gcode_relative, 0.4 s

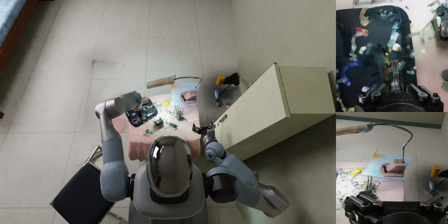R 437 -231 228, 83 7 -55, 11 -99 5, 104. L 572 207 25, 0 0 -100, -90 -44 0, 22. Camera -95 11 1386, 47 -2 -88, -2 -100 1

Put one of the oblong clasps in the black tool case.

T2 G91 G1 X-37.1 Y-9.3 Z22.8 A0.0 B-0.1 C-6.7 S25.2
